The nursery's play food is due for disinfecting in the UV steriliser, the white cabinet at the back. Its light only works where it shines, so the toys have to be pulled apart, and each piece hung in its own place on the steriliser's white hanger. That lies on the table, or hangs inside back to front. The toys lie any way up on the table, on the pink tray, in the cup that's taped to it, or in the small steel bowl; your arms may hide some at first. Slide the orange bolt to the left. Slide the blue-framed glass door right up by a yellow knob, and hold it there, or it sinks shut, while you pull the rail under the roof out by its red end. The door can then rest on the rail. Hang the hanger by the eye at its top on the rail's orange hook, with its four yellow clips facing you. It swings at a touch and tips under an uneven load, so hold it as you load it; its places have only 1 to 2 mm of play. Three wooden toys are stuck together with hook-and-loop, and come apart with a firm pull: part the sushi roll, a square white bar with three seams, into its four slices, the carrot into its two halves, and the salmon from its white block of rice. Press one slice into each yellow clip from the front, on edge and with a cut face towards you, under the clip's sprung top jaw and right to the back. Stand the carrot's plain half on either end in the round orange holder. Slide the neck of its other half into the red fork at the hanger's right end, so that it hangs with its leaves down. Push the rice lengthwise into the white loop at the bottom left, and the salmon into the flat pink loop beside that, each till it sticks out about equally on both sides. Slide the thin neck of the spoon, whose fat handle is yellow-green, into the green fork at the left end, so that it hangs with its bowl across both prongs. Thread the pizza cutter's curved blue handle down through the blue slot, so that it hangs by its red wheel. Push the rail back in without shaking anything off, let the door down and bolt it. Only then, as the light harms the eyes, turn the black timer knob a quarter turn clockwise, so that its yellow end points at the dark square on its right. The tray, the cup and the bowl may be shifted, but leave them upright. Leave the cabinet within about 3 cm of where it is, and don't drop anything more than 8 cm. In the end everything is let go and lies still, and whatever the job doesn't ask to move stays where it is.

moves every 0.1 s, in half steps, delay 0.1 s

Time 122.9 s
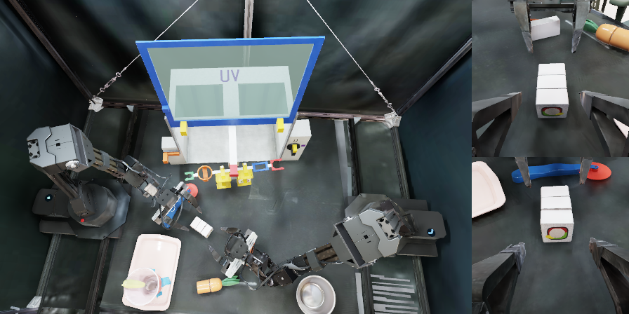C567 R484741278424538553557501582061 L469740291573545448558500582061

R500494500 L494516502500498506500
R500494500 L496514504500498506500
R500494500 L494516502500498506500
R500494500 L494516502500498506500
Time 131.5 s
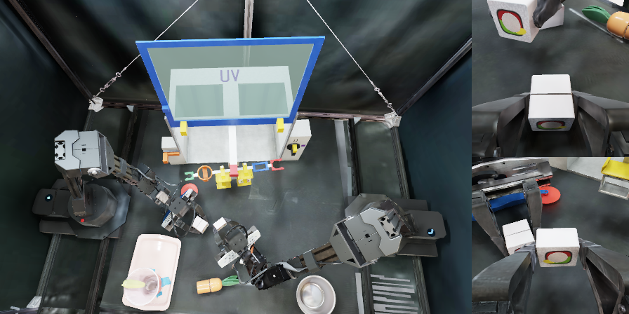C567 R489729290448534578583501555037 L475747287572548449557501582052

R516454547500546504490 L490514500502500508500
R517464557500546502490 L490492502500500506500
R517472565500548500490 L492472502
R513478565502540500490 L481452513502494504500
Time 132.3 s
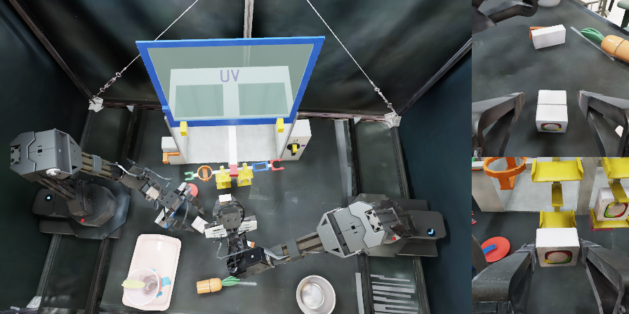C567 R493720307485533593599504515037 L471734290575546453553500585058

R496500510 L436472549500476500500
R496498508 L452486536500482502500
R496498506 L454486538500478502500
R496498504 L450480538498474500500
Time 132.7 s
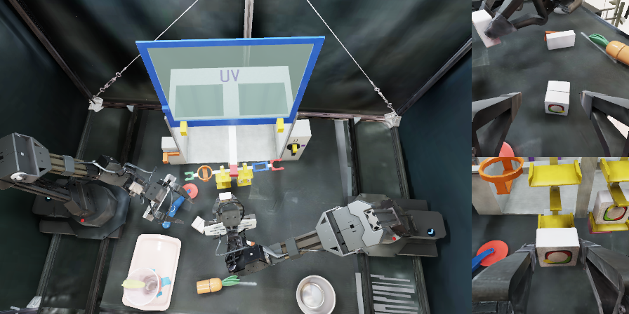C567 R493720308485533593599504515037 L463727296582543462543498590061

R496498502 L448474547498470498500
R496498502 L454470552498466496500
L461466556498462496500
L470480545498470500500
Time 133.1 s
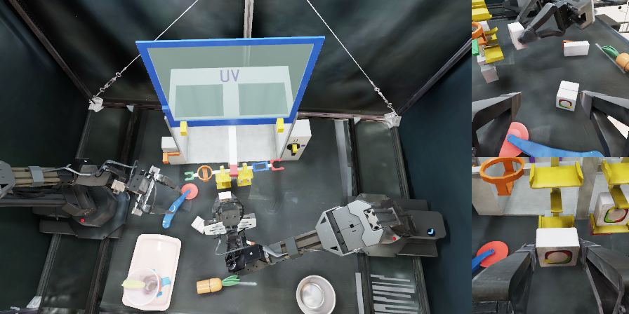C567 R493720308485532593599503515037 L456718304590537478524498597061

L484480547498466498500
L497476552498462498500
L500484540498470498500
L510490536496474500500
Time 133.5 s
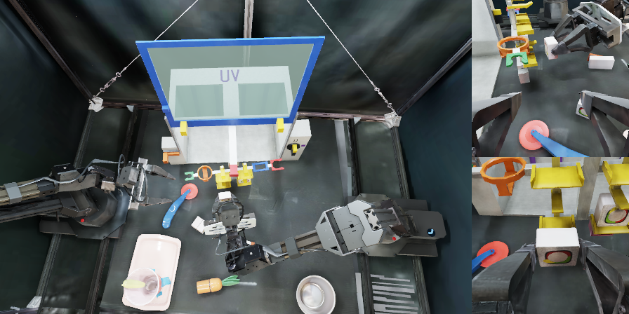C567 R493719308484532593599503515037 L455712311595532495506496600061

L516492535494476500500
L520490535496478500500
L520492531496480502500
L517498525496484504500
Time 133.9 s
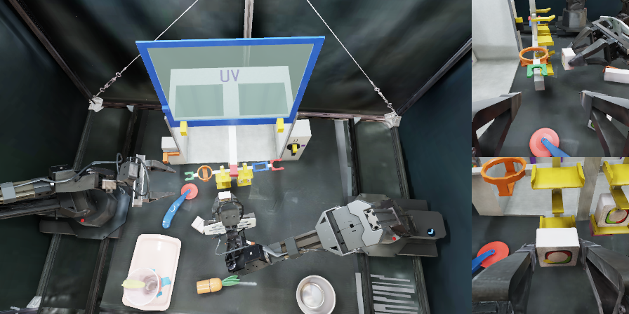C567 R493719308484532593599503515037 L457708316596529506494498600061

L517504519496486504500
L517504519496488504500
L517506517494490504500
L515508517496490506500
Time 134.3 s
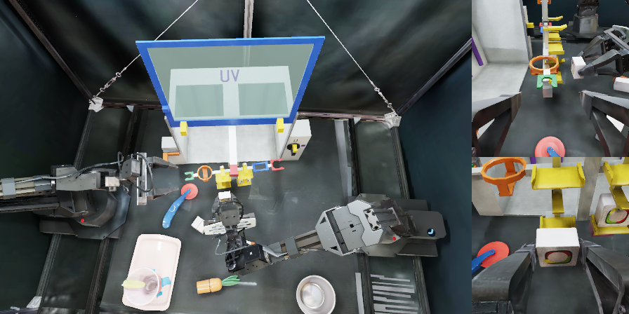C567 R493719308484532593599503516037 L459706318596527511489499599061

L513508515498492506500
L512510509496494506500
L510512510496496506500
L508512508496496506500
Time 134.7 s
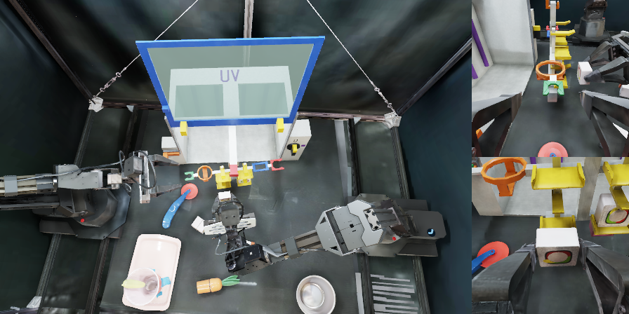C567 R493719308484532593599503516037 L461705320595526515485499599061

L506512506498498506500
L506514504498500508500
L504514502500500508500
L504514502500500508500
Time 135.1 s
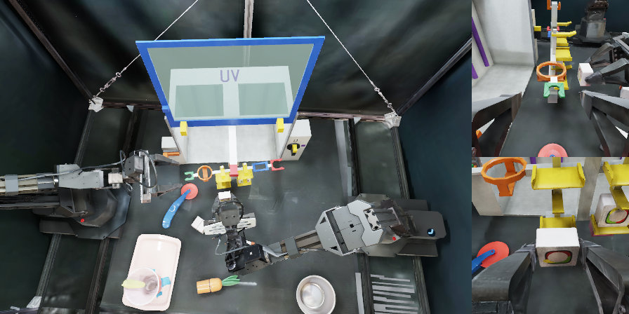C567 R493719308484532593599503516037 L461705320595526515485500599061

L504516504498498508500
L504514502498498508500
L504514504498500506500
L504514502498500506500
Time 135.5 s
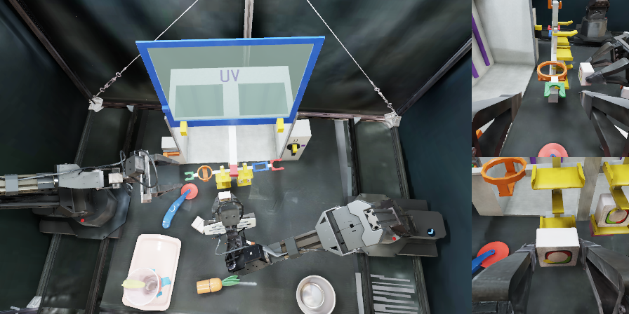C567 R493719308484532593599503515037 L461705320595527515485499599061

L504512504500498506500
L502516506498498508500
L502518502498500508500
L502516504498500508500
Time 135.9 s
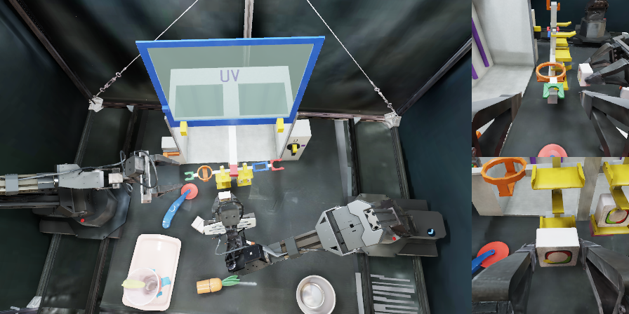C567 R493719308484532593599503515037 L461705320595526514485499599061

L502516506498498508500
L502514508498498508500
L502514506498498506500
L502514508498498506500
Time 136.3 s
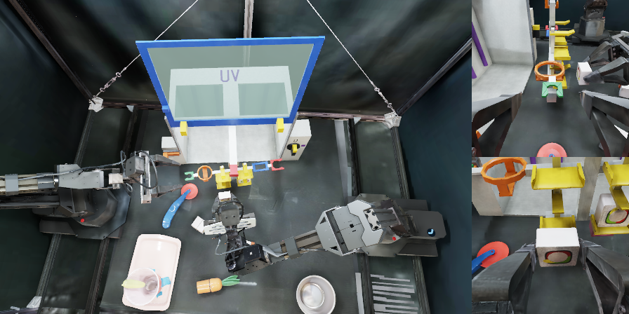C567 R493719308484532593599503515037 L461705319595527514486499599061

L502514508498498506500
L502516506498498508500
L502516506498498508500
L502514506498498506500
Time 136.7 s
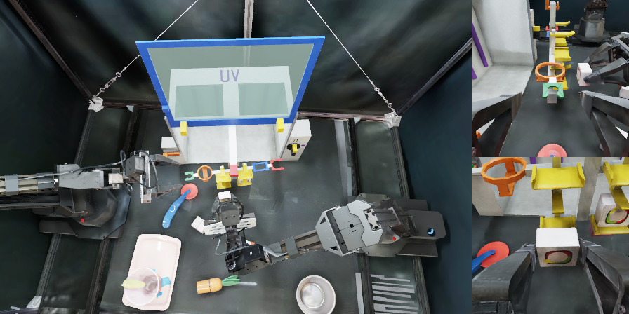C567 R493719308484532593599503515037 L461705320595527514485499599061

L502514504498498506500
L504514506498498506500
L502516504498498508500
L502514504500498508500
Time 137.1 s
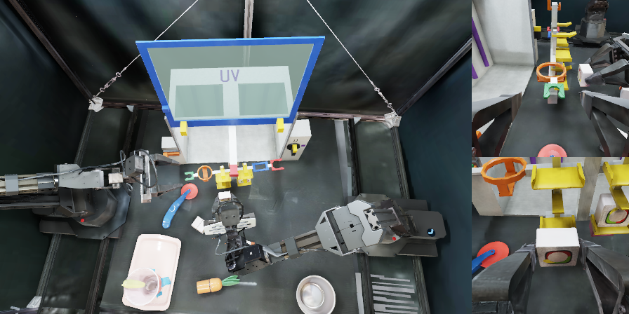C567 R493719308484532593599503515037 L461705320595526515485500599061

L502518502500498508500
L504514502498500506500
L504516502498500508500
L502516504498500508500
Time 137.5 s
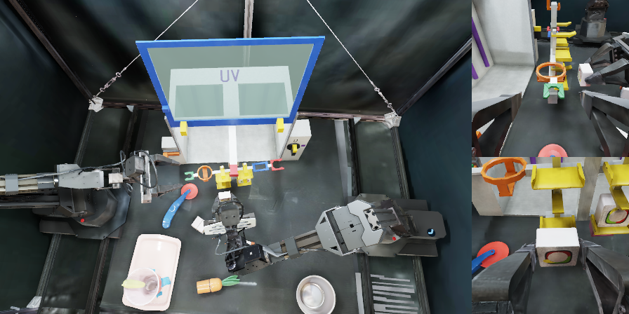C567 R493719308484532593599503515037 L461705320595526515485499599061

L502516506498498508500
L502516506498498506500
L502514506498498506500
L502514506498498506500
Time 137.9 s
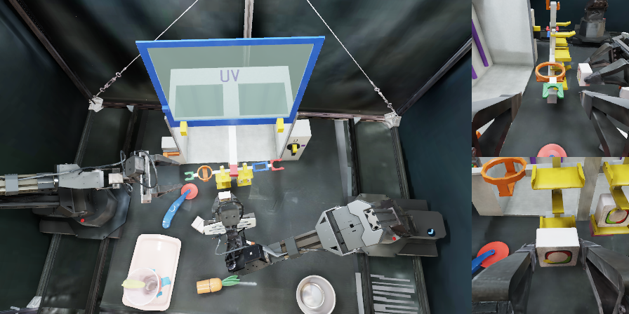C567 R493719308484532593599503515037 L461705320595526514485500599061

L500518506498498508500
L502516506498498508500
R500500502 L512522507498498508500
R502500502 L522526509498498508500
R502502502 L546532508498500508500
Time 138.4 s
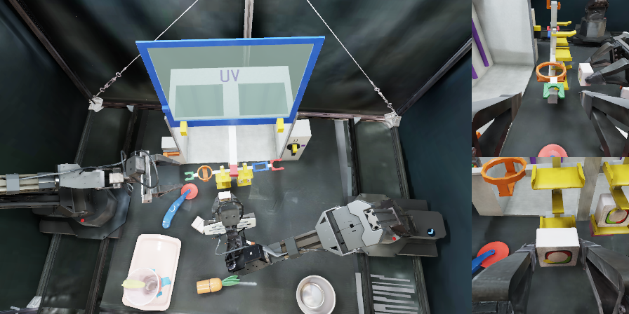C567 R493719308484532593599503515037 L463706320595527515485499599061

R504504504500496500490 L562532507498500506500
R504504504 L548528506498500506500
R502500506 L542528506498500506500
R502494508 L542528508498500506500
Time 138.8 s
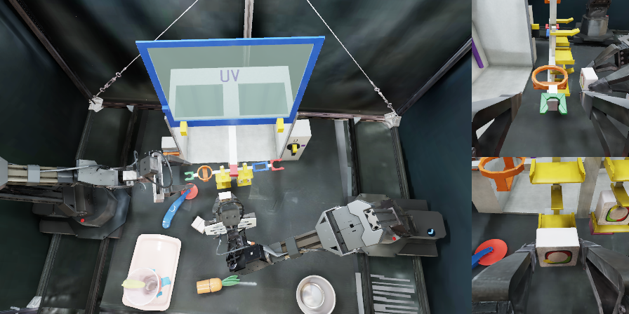C567 R493721309483532593599502517037 L471709321595527515485499599061

R502494508 L544528506498500506500
R502492508 L534526502500502506500
R500490508 L528524503500502506500
R502492510 L524524503500500506500
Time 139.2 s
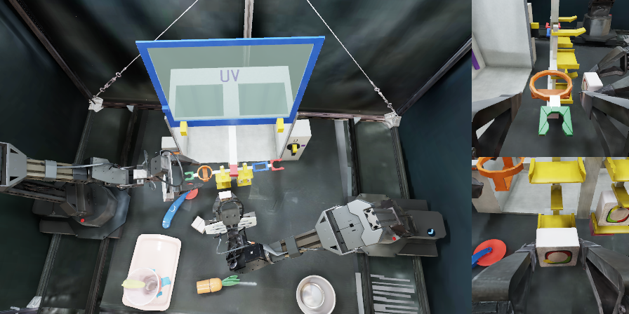C567 R493721309483532593599502517037 L477711322595527514485500599061

R503490512 L524522501500500506500
R500490510 L522522501500502506500
R500490508 L520520501498502506500
R500488508 L516520501498500506500
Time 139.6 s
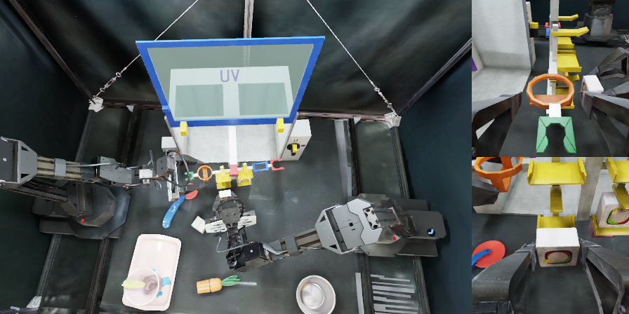C567 R493722310483532593599502517037 L480712322595528514486499599061

R500488508 L512518501
R501488512 L510518502
R500488510 L508516500
R500488508 L504516500500502506500
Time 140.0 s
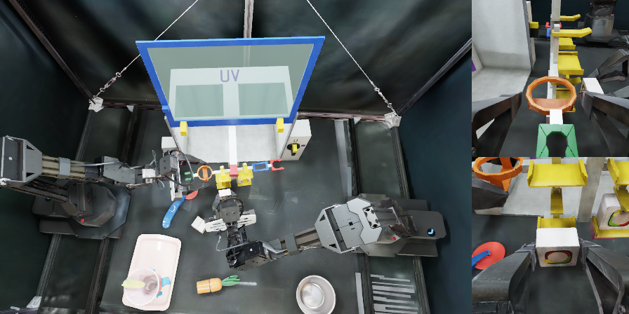C567 R493722311483532593599502517037 L481712323595528514485500599061

R500486504 L502516498500502506460
R500488502 L502516500500500506460
R502488502 L502516502500500506460
R502488502 L502516500500500506460
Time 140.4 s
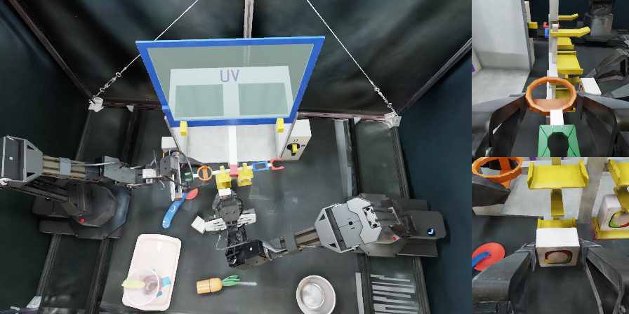C567 R493722312483532593599502517037 L481712323595528514486499599045

R502488502 L502516500500500506460
R500486502 L502516500500500506460
R500486502 L502516502
R500486502 L502516500
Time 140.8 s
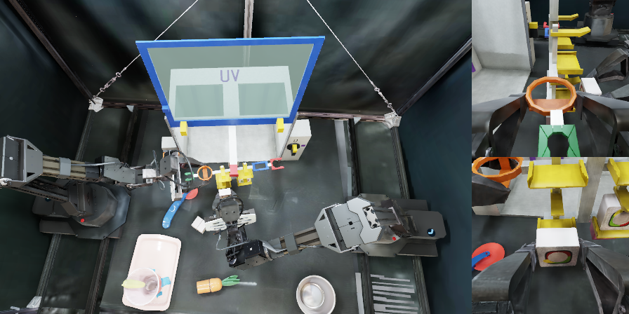C567 R493722312483532593599502517037 L481712323595528514486499599045

R500488502 L502516500
R502488502 L502516502
R502490502 L502516500
R500492502 L500516500
R500494502 L500514500
R500494502 L500516500
R500494500 L500514500
R500494502 L500514500
R500494502 L500516500
R500494502 L500516500
R500494502 L500516502
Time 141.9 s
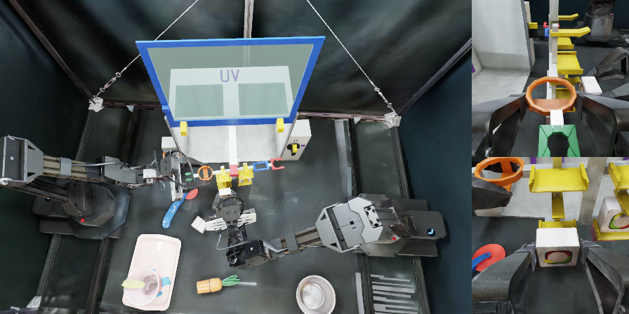C567 R493721312483532593598502517037 L482712323595528514486499599045

R500496502 L500516502
L500518500498500506490
L500516500
L500516500498500506490
L500516500
L500516500
L500516500
L500516500
L500516500
L498516500498500506490
L500516500
L498516500498500506490
L498516500498500506490
L500516500
R504498500 L500516502
R504498500500502500490 L500516502
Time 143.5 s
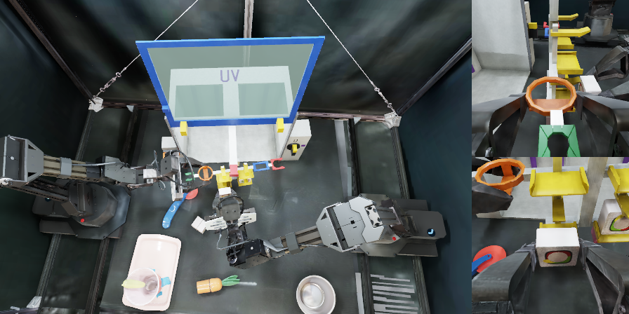C567 R493720312483532593598503517037 L482712323595528514486499599045

R506498500502504498490 L500516502
R510498502 L498516500
R508498502 L498514500
R504500500 L498512500
